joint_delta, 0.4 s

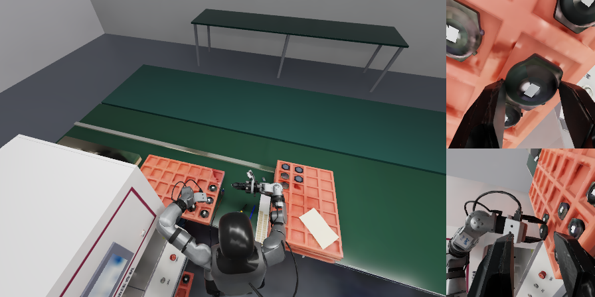R joints -60 -32 -1 40 99 83 12, 345 -25 193, 22 97 -10, 23 -15 -96, 33. L joints -116 73 -115 -8 -37 44 -58, 281 213 94, 0 1 -100, -98 -18 -1, 44. Camera -128 67 1104, 63 -4 -78, -6 -100 0

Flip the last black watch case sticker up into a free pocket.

R504498495500504502495501 L508507499491492503509490
